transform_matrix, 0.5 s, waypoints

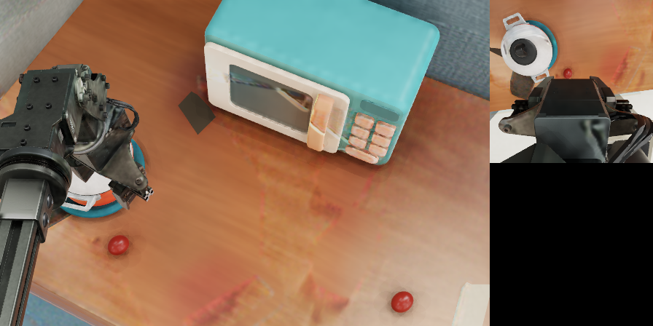R 254 122 149, 6 -5 -100, -9 -100 5, 38. Camera 82 -108 768, 36 20 -91, 49 -87 0
matrix: 0.994 -0.087 0.063 0.254 -0.084 -0.995 -0.051 0.122 0.067 0.045 -0.997 0.149; gripper: 0.038

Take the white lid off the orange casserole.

matrix: 0.998 0.055 -0.012 0.291 0.055 -0.998 -0.001 0.187 -0.012 0.001 -1.000 0.119; gripper: 0.033
